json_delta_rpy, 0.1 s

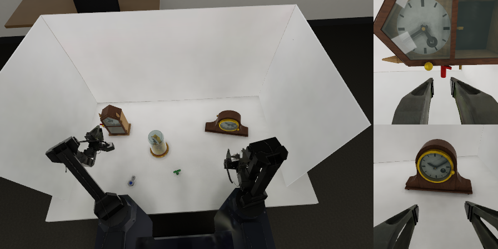R 252 -284 149, 95 -2 -33, -2 -100 0, 66. L 451 455 121, 100 -10 -2, -2 0 -100, 22. Camera -163 -31 1092, 53 -1 -85, -6 -100 -2

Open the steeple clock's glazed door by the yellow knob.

{"right": {"grip": 1.00}, "left": {"position": {"x": 0.2, "y": 0.8, "z": 1.4}, "rotation": {"roll": 0.2, "pitch": 0.2, "yaw": 0.5}, "grip": 0.35}}
